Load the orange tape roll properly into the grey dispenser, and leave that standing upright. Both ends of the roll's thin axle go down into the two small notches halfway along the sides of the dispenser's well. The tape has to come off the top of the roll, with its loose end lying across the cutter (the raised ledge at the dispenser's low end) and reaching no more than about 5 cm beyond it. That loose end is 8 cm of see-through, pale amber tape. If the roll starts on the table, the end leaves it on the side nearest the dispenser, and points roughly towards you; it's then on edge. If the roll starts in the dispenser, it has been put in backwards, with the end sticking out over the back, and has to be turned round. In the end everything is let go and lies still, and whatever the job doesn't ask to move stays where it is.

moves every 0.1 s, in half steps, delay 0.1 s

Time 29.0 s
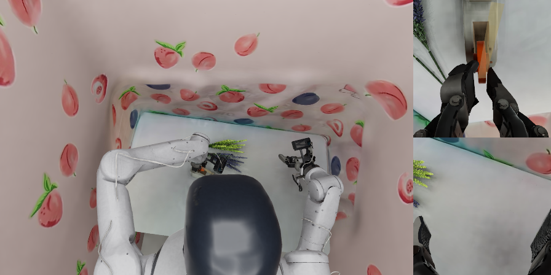C567 R598768351480559578597500525121e592760231 L495794339501600500462500407009e434692306

L503512500
L503514500
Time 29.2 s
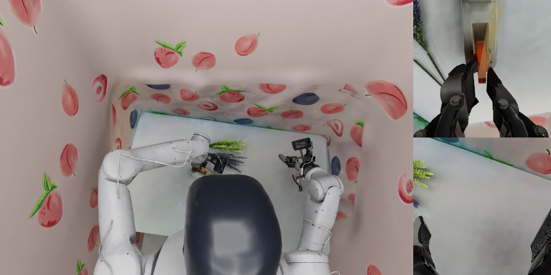C567 R598768351480559578597500525121e592760231 L495795339500600499462499408009e435693306

L501512498
L501512498
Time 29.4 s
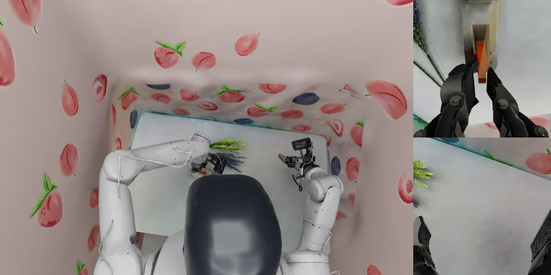C567 R598768351480559578597500525121e592760231 L495796339500600499462499408009e436694306

L500512500e510496503
L501512498e512494504
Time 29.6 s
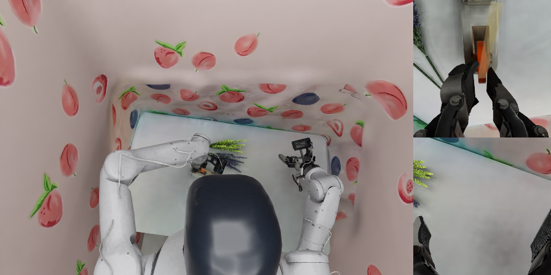C567 R598768351480559578597500525121e592760231 L495797339500600499462499408009e436694306

L500508503
L500510503
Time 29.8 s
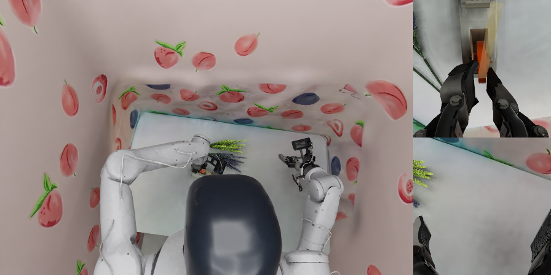C567 R598768351480559578597500525121e592760231 L495799338500600499462499408009e437694307

L502508501
L502504501
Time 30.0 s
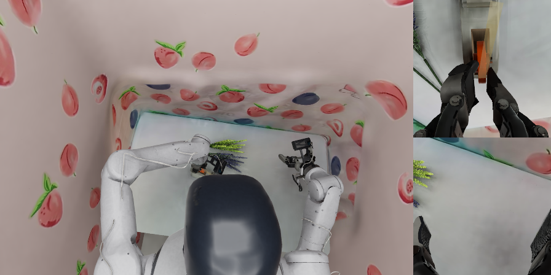C567 R598768351480559578597500525121e592760231 L495799339500600499462499408009e437694307

hold
hold
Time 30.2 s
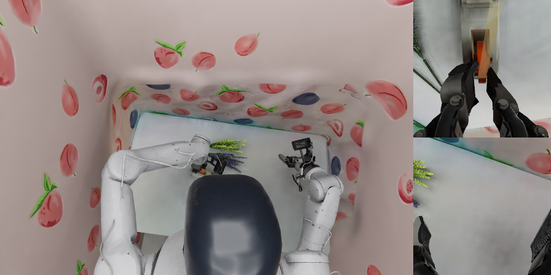C567 R598768351480559578597500525121e592760231 L495800339500600499462499408009e438694307

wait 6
L500502500
L498506499
L498506499
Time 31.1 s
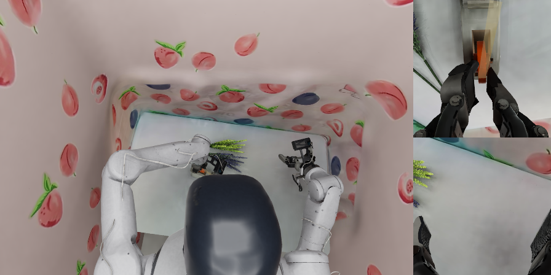C567 R598768351480559578597500525121e592760231 L496800339500600499462499408009e438695307

L498508499
L499508502
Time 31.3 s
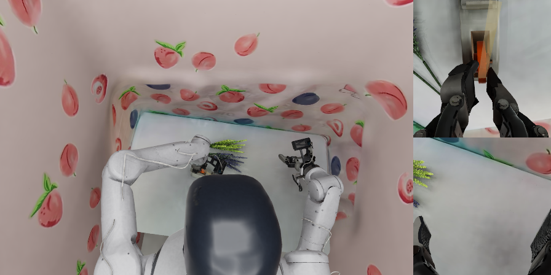C567 R598768351480559578597500525121e592760231 L495801339500600499462499408009e438695307

L500510500
L500512500
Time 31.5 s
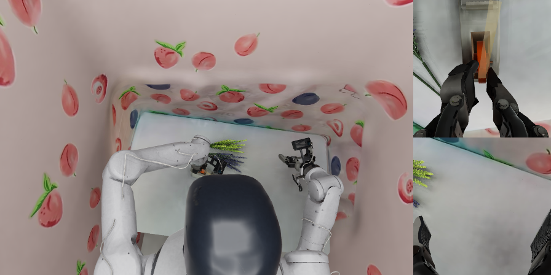C567 R598768351480559578597500525121e592760231 L495801339500600499462499408009e438696307

L500514500
L500514500e512498501
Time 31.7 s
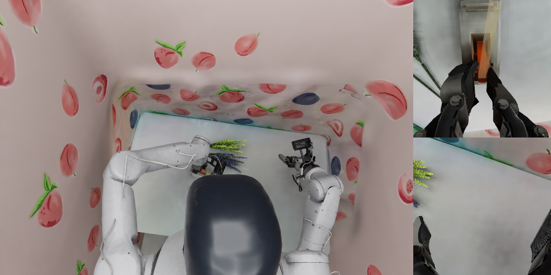C567 R598768351480559578597500525121e592760231 L495803339500600499462499408009e438696307

L500514500e513496502
L500506500
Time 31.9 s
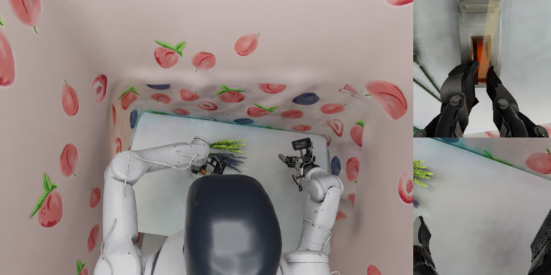C567 R598768351480559578597500525121e592760231 L495804339500600499462499408009e439696307

hold
hold
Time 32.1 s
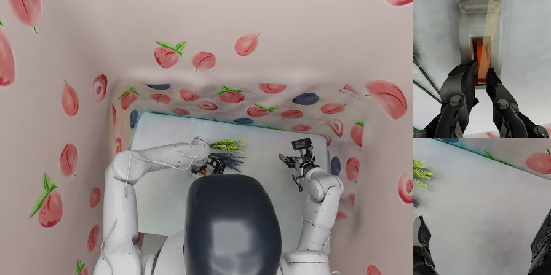C567 R598768351480559578597500525121e592760231 L495805339500600499462499408009e440696307

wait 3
L501500498503500510492
L503498500509500519492
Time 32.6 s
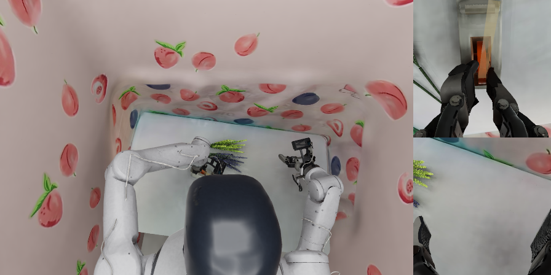C567 R598768351480559578597500525121e592760231 L495805339499600499462499408009e441696307

L504500498511500525492
L504500498510500527492
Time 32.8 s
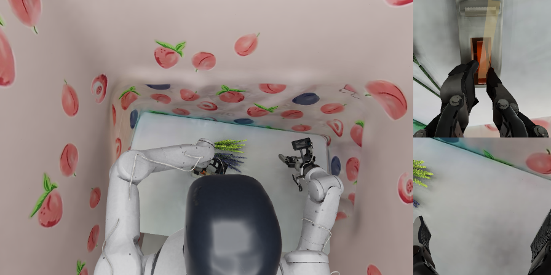C567 R598768351480559578597500525121e592760231 L496805339491600503462499407009e445696307

L504502498512502528492
L506502499512502528492
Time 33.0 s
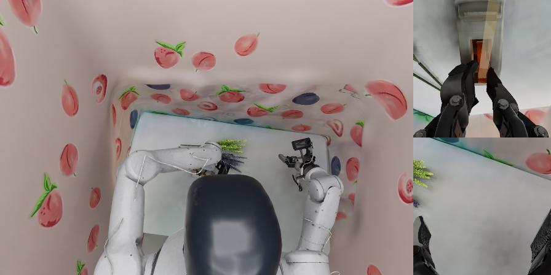C567 R598768351480559578597500525121e592760231 L496804338481598507462499407009e451696307

L504502498510500527492
L504502498511500525492
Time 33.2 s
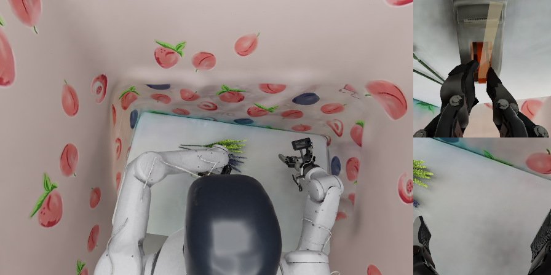C567 R598768351480559578597500525121e592760231 L497805338471595511462499408009e457697307

L503502500507500515492
hold
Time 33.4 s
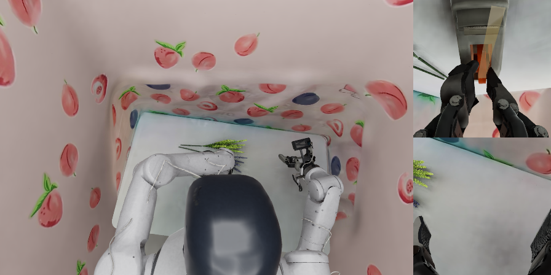C567 R598768351480559578597500525121e592760231 L497805338464592514462499408009e462699306

hold
hold
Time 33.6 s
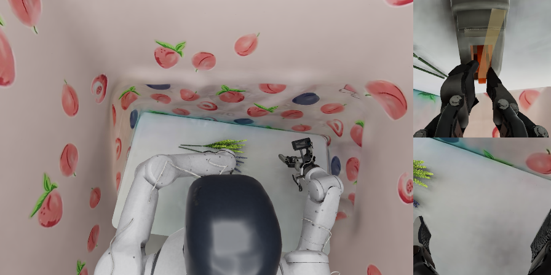C567 R598768351480559578597500525121e592760231 L497805338463592514462499408009e463699306

hold
L500502500500500500514
L500502500500500500509
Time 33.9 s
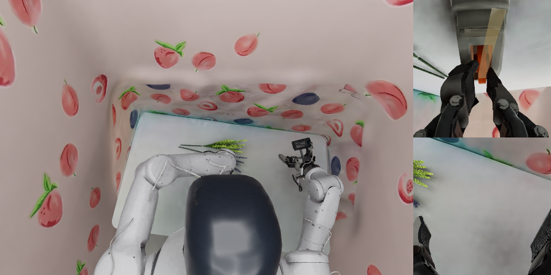C567 R598768351480559578597500525121e592760231 L497805338463592514462499408010e463699306

L500502500500500500506
hold
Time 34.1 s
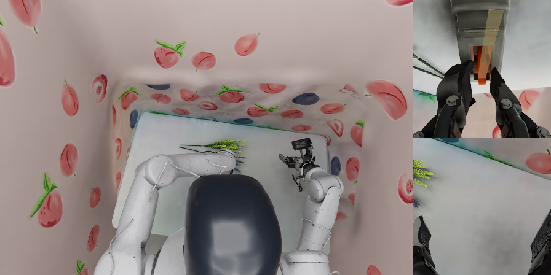C567 R598768351480559578597500525121e592760231 L497805338463592514462499407018e463699306

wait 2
L504502498
L510502497
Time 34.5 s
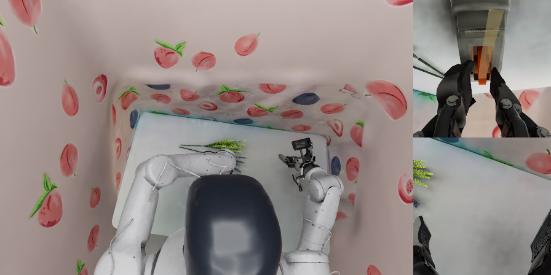C567 R598768351480559578597500525121e592760231 L497805338463592514462499408018e463699306

L512504494
L512504494
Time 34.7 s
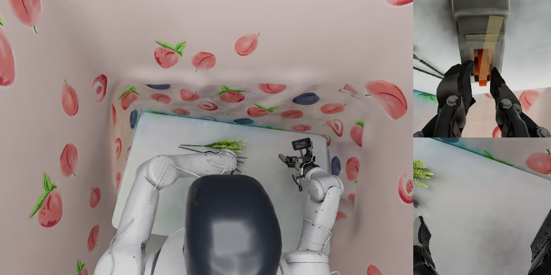C567 R598768351480559578597500525121e592760231 L498805338463592514462499408018e464700305

L508502496500500500483
L503500500500500500483
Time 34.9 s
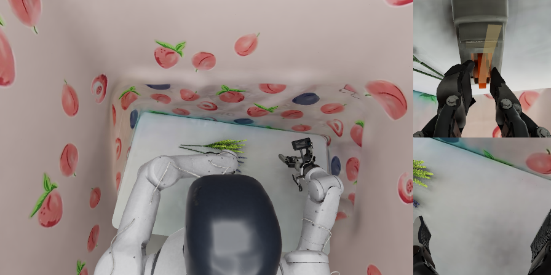C567 R598768351480559578597500525121e592760231 L499806337463592514462499408013e465700305

L500500500500498500492
L500500500500498500492
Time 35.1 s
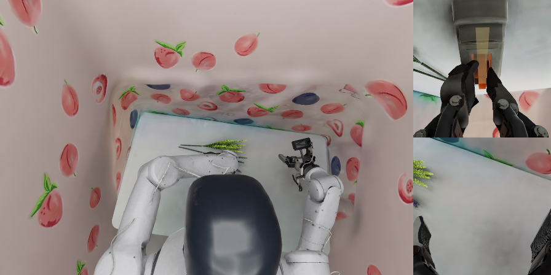C567 R598768351480559578597500525121e592760231 L499806337463592514462499408009e465700305

L500500500500500500492
hold
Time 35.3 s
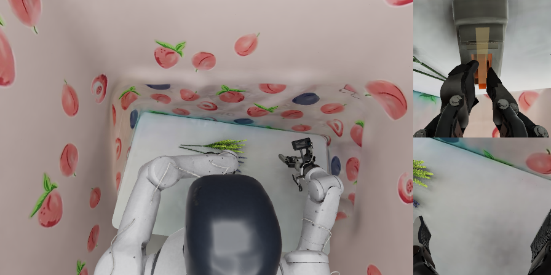C567 R598768351480559578597500525121e592760231 L499806337463592514462499408009e465700305

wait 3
L500500500500500500522
L500500500500500500522
L500500500500500500517
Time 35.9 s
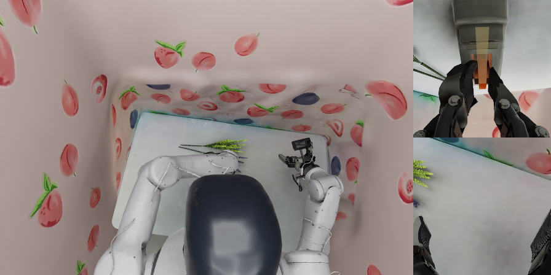C567 R598768351480559578597500525121e592760231 L499806337463592514462499408019e465700305

hold
hold
